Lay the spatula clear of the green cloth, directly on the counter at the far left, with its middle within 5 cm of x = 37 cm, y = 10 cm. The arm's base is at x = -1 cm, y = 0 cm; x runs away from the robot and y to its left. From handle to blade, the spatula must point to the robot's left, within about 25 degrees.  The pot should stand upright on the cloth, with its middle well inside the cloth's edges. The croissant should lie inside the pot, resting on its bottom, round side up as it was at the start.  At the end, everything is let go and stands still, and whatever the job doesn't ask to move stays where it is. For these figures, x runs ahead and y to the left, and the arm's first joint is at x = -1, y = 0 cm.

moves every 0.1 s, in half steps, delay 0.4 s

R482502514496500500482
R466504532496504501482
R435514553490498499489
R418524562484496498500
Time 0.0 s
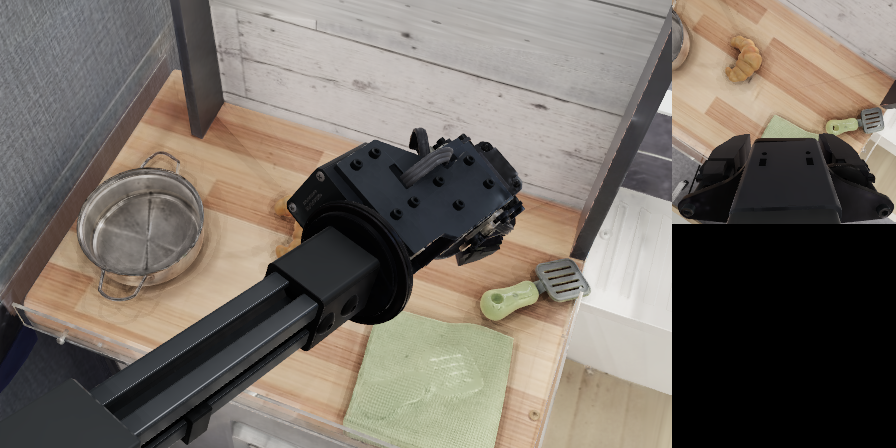C557 R511614320497593536402505479052

R403528567478494499500
R401528566476494499500
R399530566474494501500
R399530564474494501500
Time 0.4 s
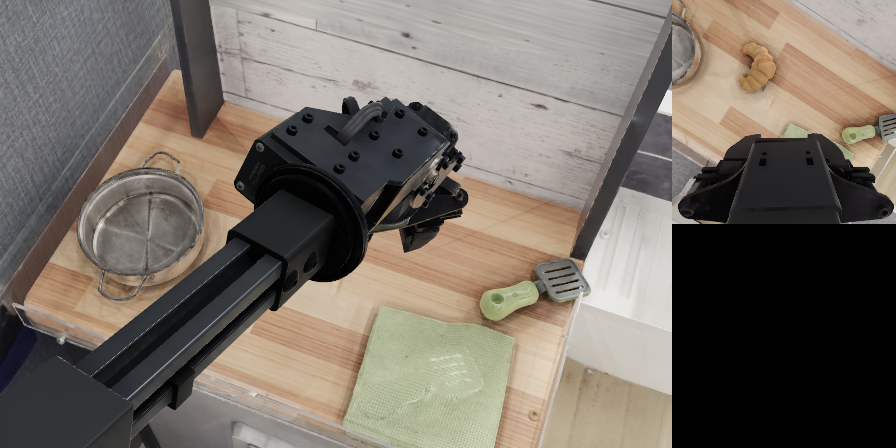C557 R503616325498596529402504481034

R413546556478496501500
R426562547480496500500
R458562527484498500500
R480552516492500501500
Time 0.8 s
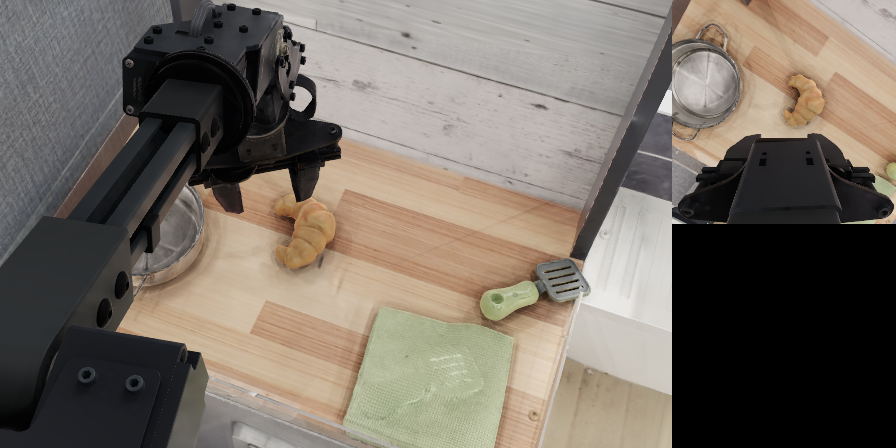C557 R486620338500599513402502480034

R495528507
R499512508
R499504506
R499504506
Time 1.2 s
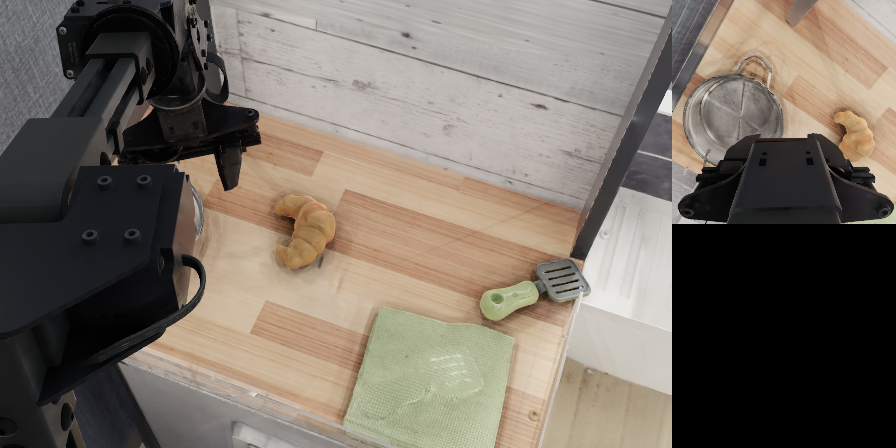C557 R474629344501600499403501476034

R499504506
R499504506
R498502504
hold
hold
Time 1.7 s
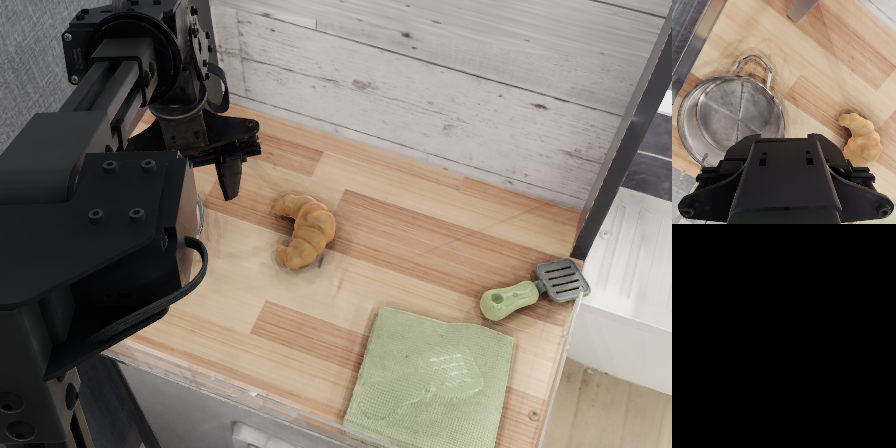C557 R474631344501600498403501477034

hold
R500516496
R501532492
R501544490
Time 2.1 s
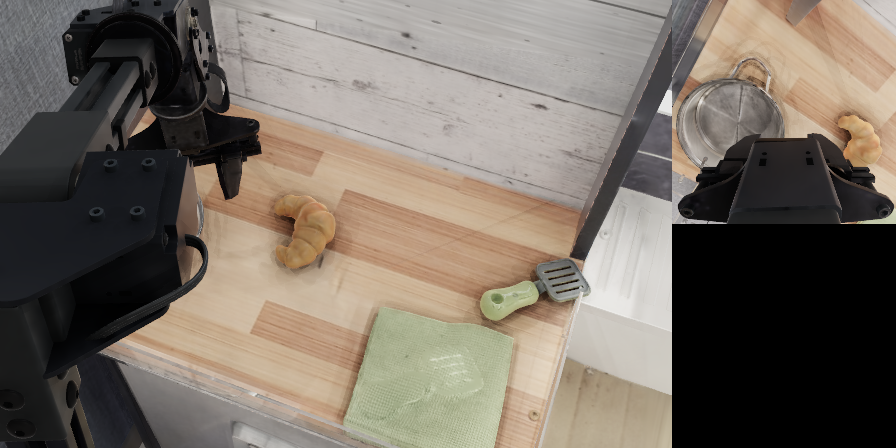C557 R474632345501600499403501477034

R501550492
R501542494
R501534492
R499518494498500502466
R501508494498500500466
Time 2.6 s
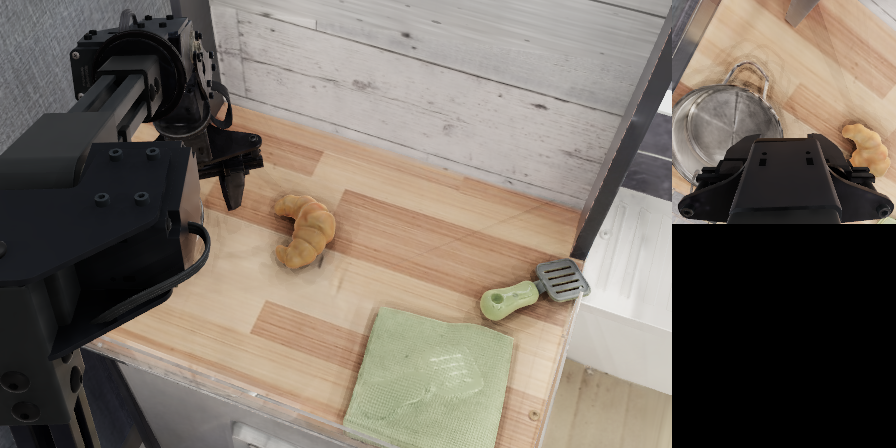C557 R474637345501600501403501477034

R500502496498500500479
R501504494498500500494
R500504496498500500494
R501504494498500502494
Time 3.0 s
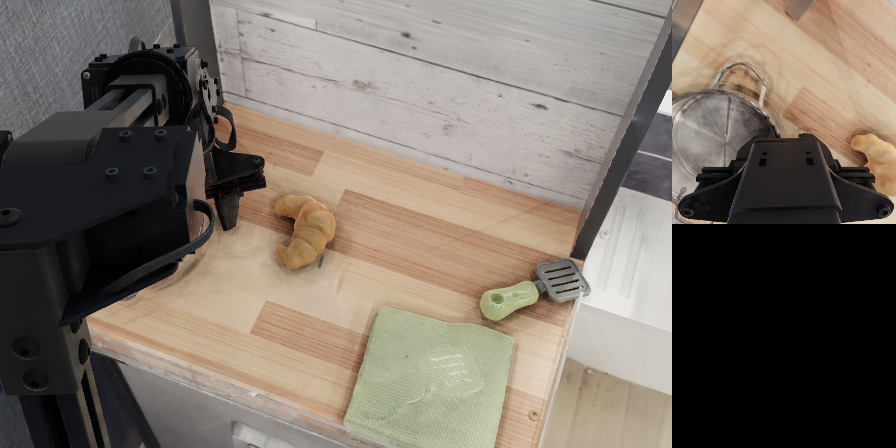C557 R474642345501600501403501477014

R500502496
R500502496
R500502496
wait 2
R499478506
R500454514
R519418510500486500494
R538392503504472499495
R567416478508460499495
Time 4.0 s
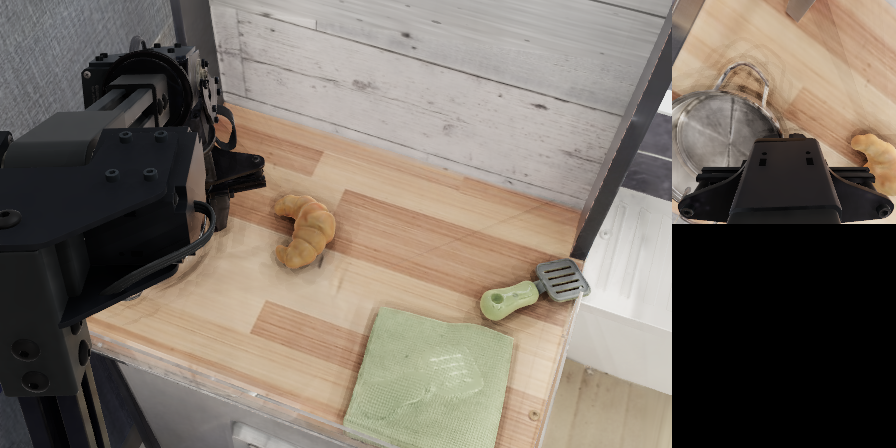C557 R474642345501600501403501477006

R594450455510452501495
R606478444504450500495
R607484453506448501495
R606484461508446501495
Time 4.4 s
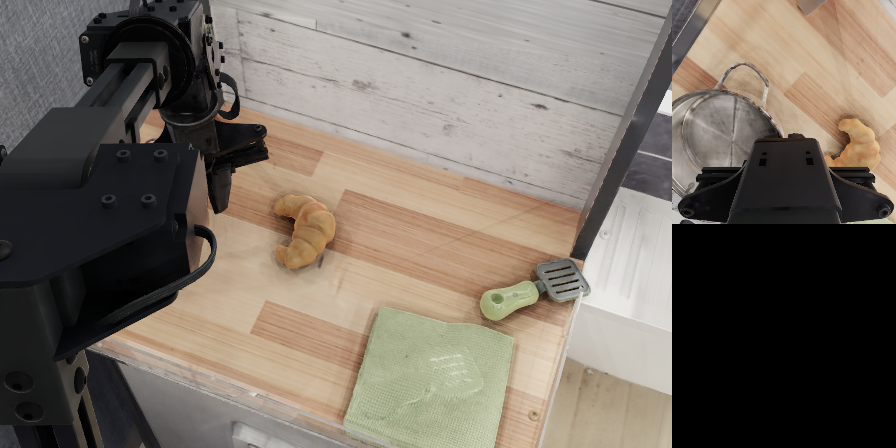C557 R477632343500600495408498462005

R608484459506448499495
R606490457506454499495
R604494456506456499495
R578518469506470499495
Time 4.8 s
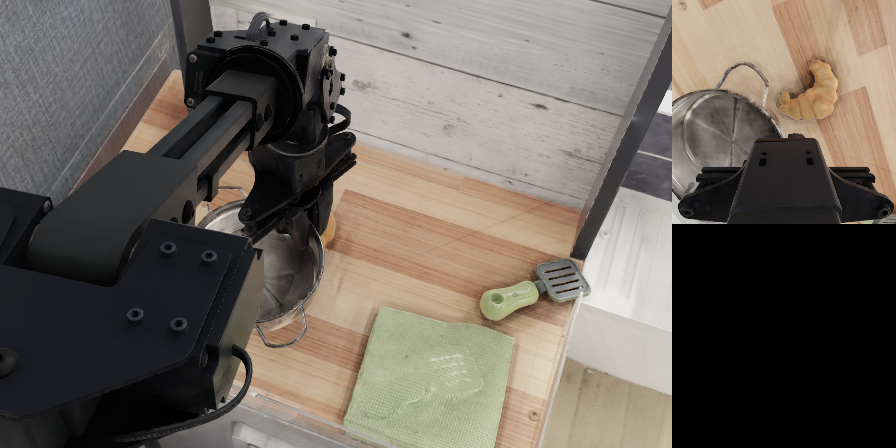C557 R496629333500600495434496425005

R553538482504484499495
R523544493502492500495
R506546497
R502534500
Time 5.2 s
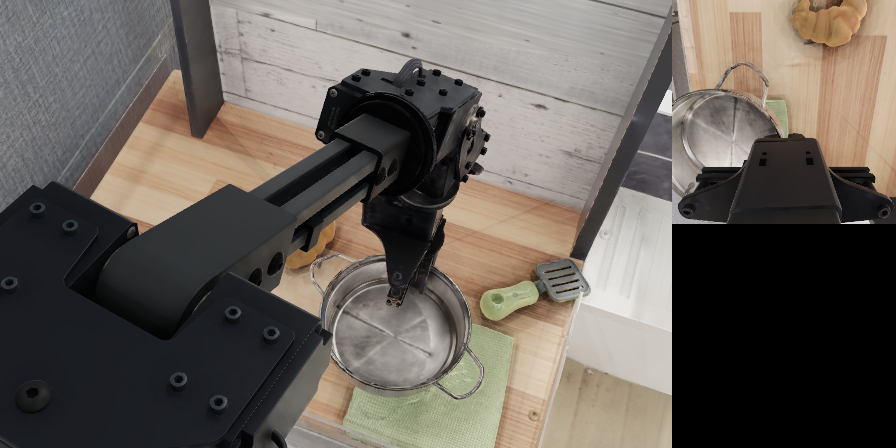C557 R515629324500600497466497406005

R502526502
R503510504
R505500505
R505500505
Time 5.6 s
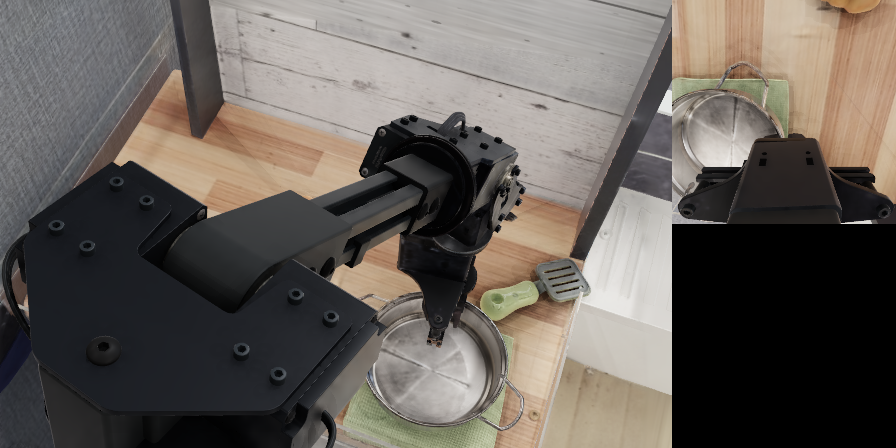C557 R519638322500600498472498404005

R505500505
R505500505
R504500502
R503498504
R503498504
hold
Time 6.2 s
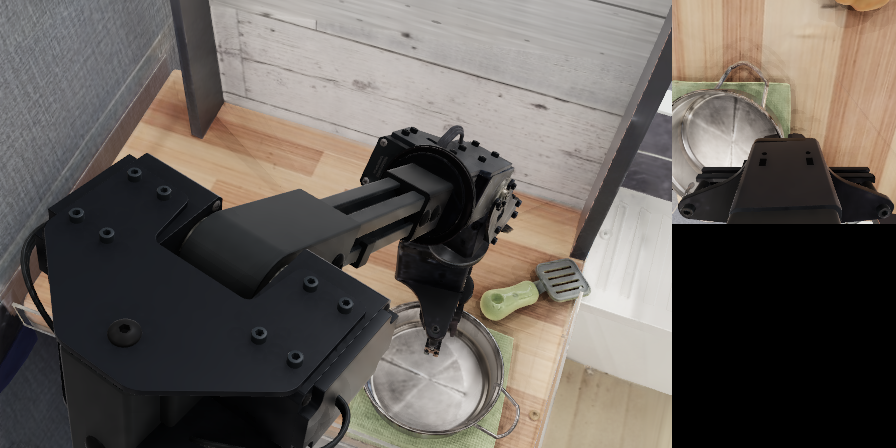C557 R519640322500600497472498404005

hold
R500500502502500500521
R502500500502500500521
R499500496498500500516
R498496498
R498496498
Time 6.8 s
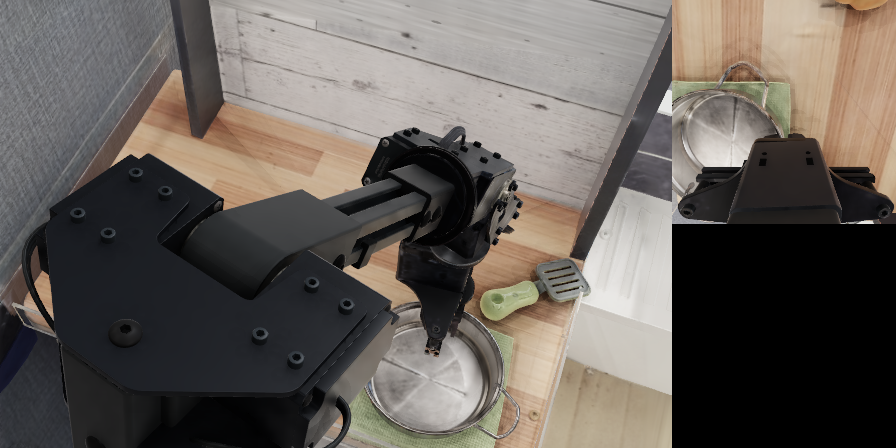C557 R519640323500600499471499404007

R498496500
hold
hold
hold
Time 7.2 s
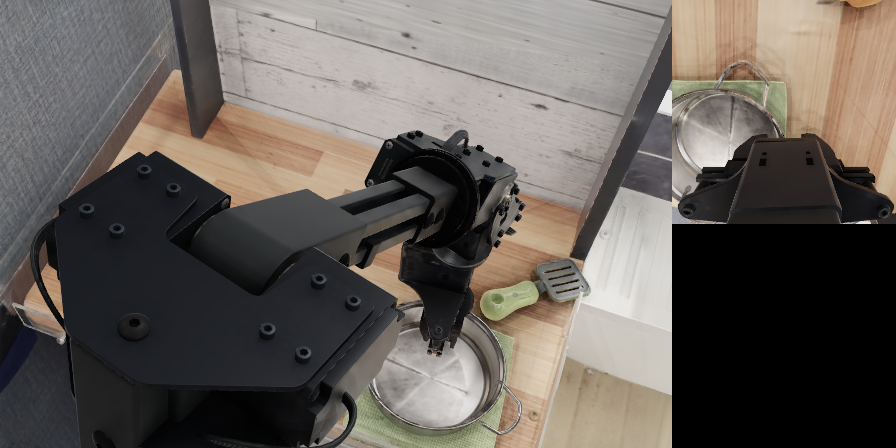C557 R520641323500600499472499404025

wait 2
R505478509
R512456516500502500500
R495426528500534500526
R471406537502564498526
R444434546504574497515
R425472549504576497500
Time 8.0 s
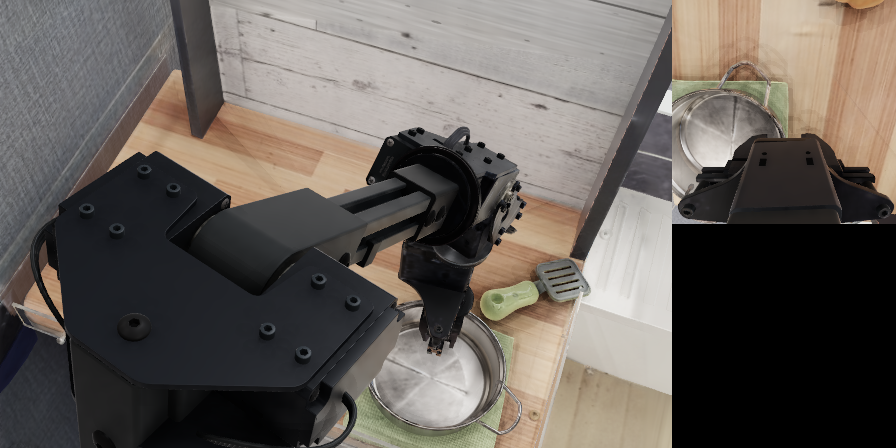C557 R520639323499600498471498404025

R421498553500576500500
R424502559500576498500
R430522560500570498500
R433544556498560500500
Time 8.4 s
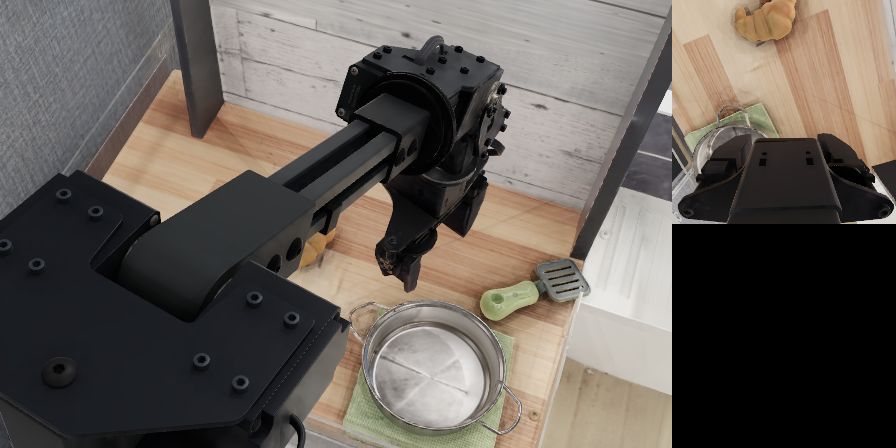C557 R514627330499600499428498430050

R455548537498536500500
R478542517498514500500
R493524505
R498512502
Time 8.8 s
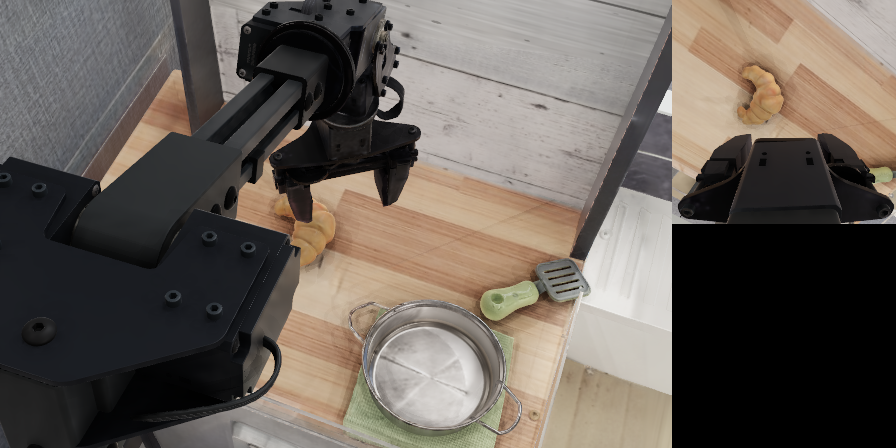C557 R500628340499600500402499482050

R498504502
R500504502
R500504502
hold
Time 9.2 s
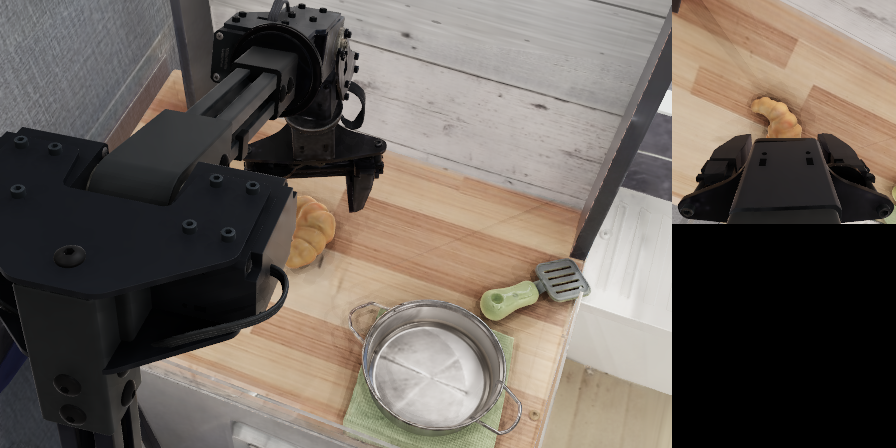C557 R495633344499600499400499494050

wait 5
R499522496500496500500
R497544494500494500500
R497554490
R497548492498496500500
R499526494498496500460
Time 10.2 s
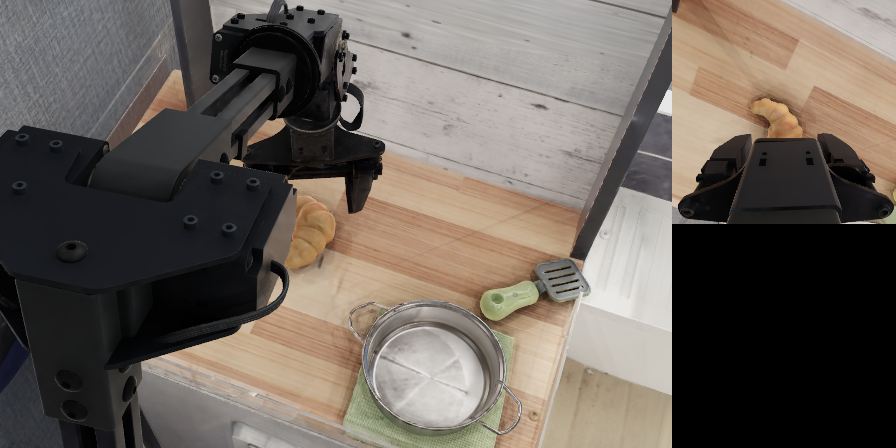C557 R495634344500600500400500493050

R499510496498498502460
R500502498498498500462
R500500498500498500468
R500502498498498502469
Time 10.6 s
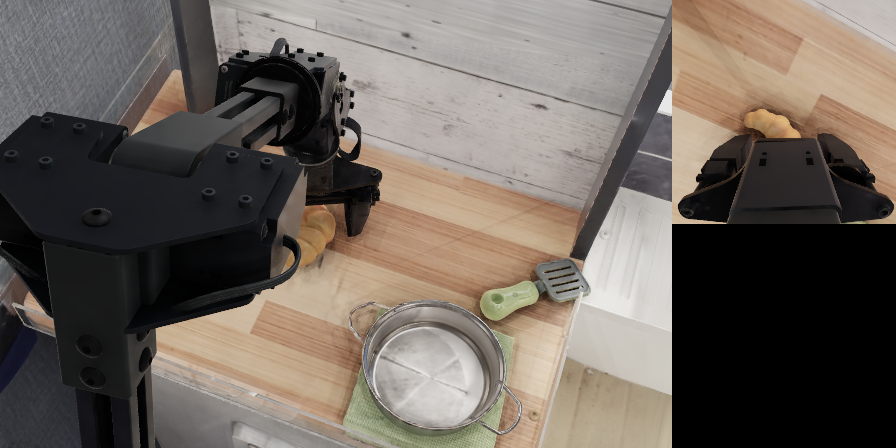C557 R495643344500600501400500492044

R500500498498500502469
hold
hold
hold
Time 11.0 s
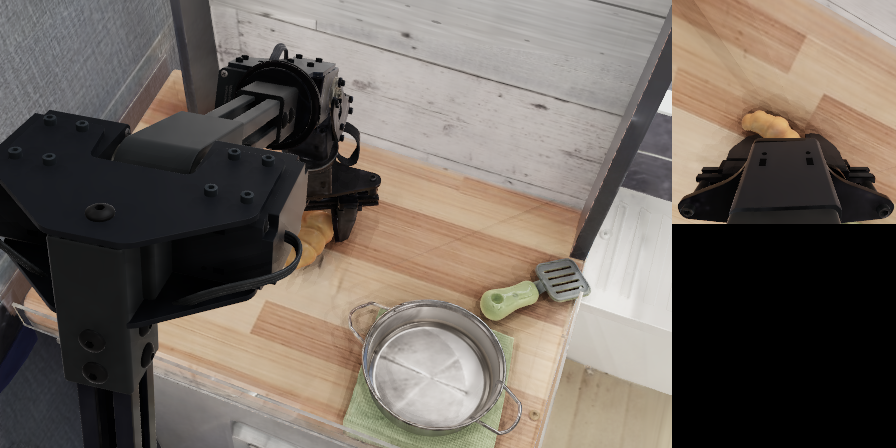C557 R495644344500600500400500491031

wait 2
R501474506
R504446515
R518408504504506499490
R530388486504514499490
R545414443508522497490
R562458405508528497490
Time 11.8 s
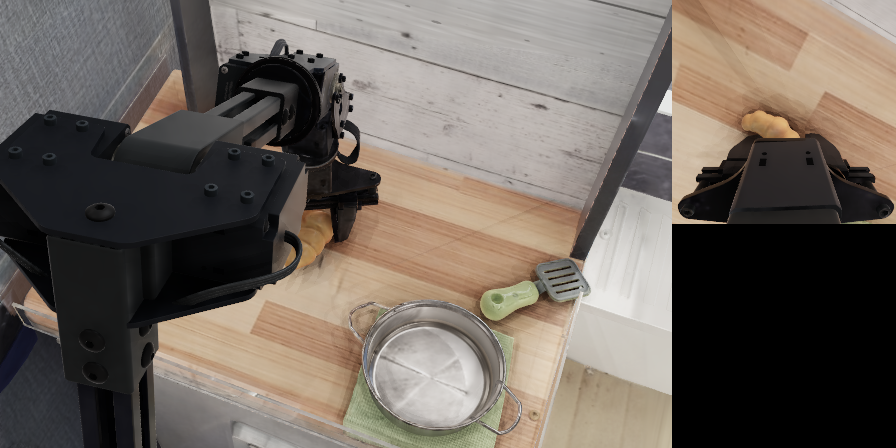C557 R495642343499600497400499491031

R570486390502532498490
R574488402504532499490
R571496410504530497490
R567504412504528497490
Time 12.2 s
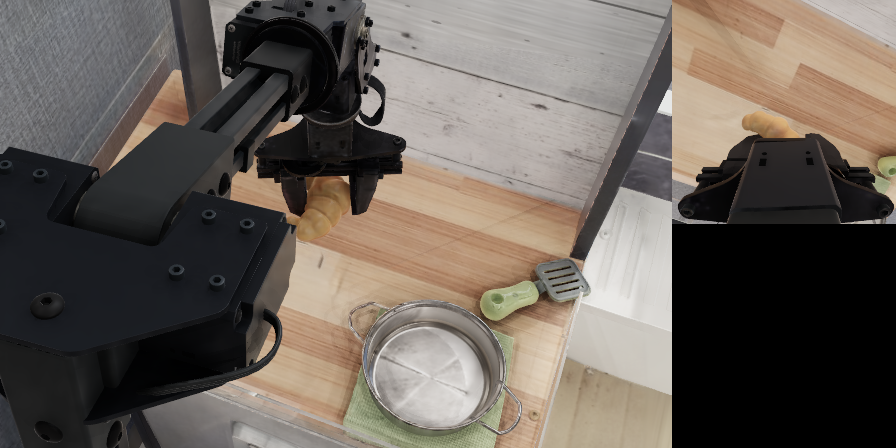C557 R500628337499600496400499499031

R545516441504518497490
R526526467502512498490
R509516489
R502504496
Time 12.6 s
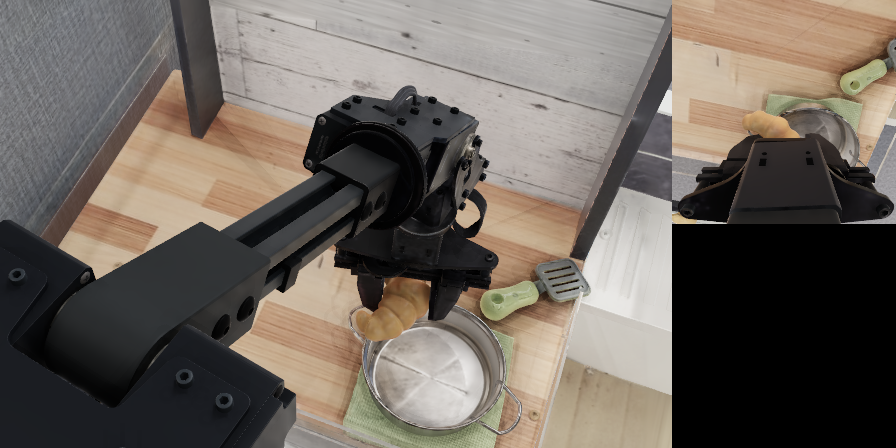C557 R512628318498600497402498518031

hold
hold
hold
hold
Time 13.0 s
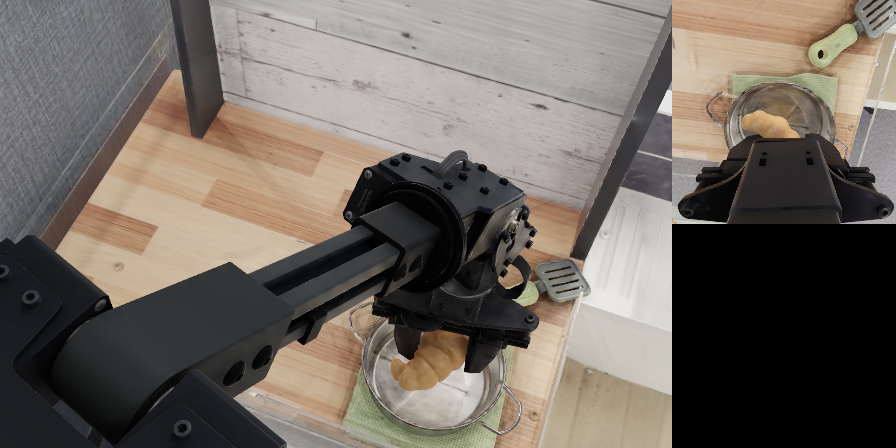C557 R517631312499600499403499524031

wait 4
R502512500
R500526498
R499540496
R497554496
R495546495
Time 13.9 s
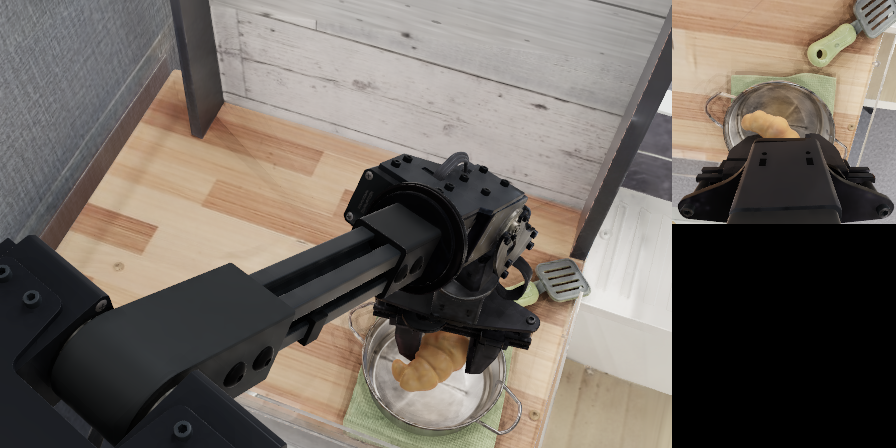C557 R517631312499600499403500525031

R497532496
R498516498
R498506500
R500502500
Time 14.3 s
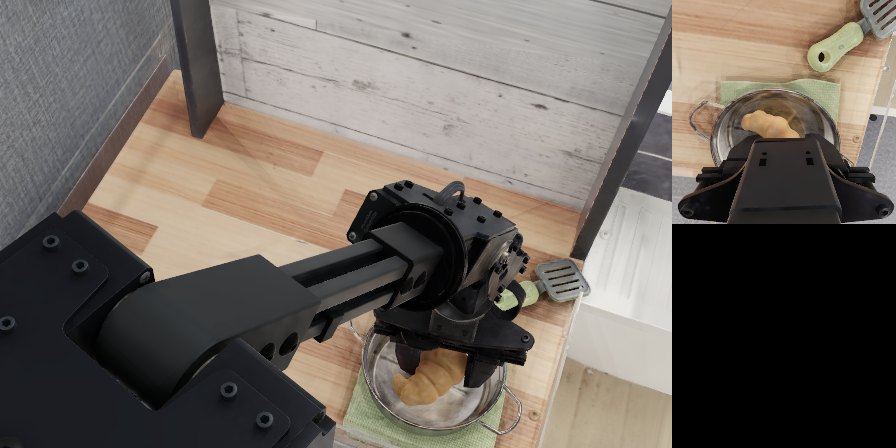C557 R517638312500600500403500525031

hold
hold
hold
R498502500500500500514
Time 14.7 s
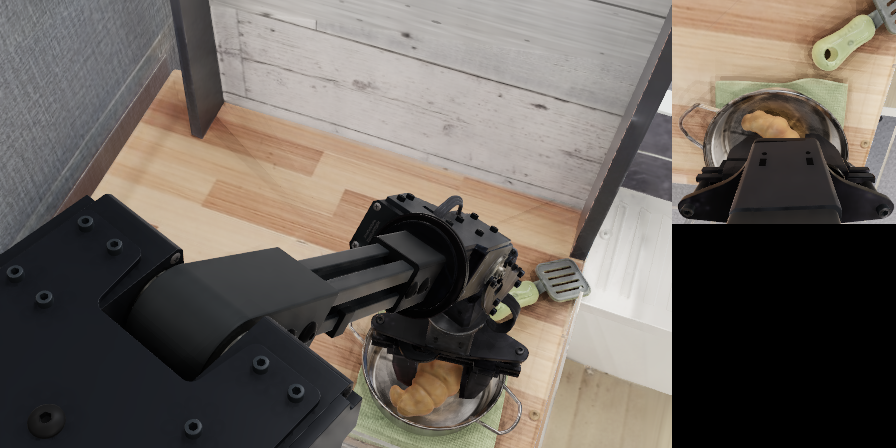C557 R517641312500600499403500524031

R498502500500500500510
R500500500500500500508
hold
hold
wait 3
